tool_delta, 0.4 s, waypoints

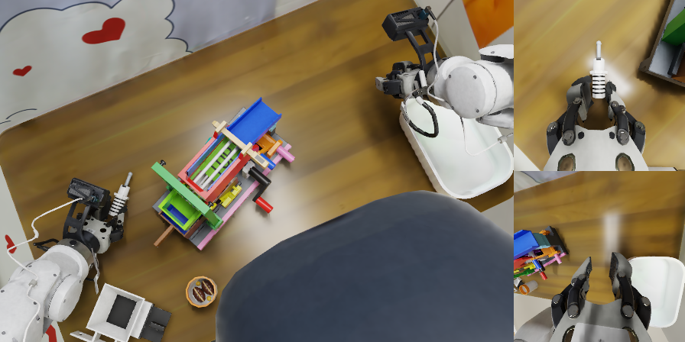R 244 850 361, -36 84 40, 91 22 36, 33. L -297 1010 140, 24 71 66, 94 0 -33, 23. Camera 1030, 0 98 21, 100 0 0

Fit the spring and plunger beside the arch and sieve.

R500500500500500500501 L524510470498499502477
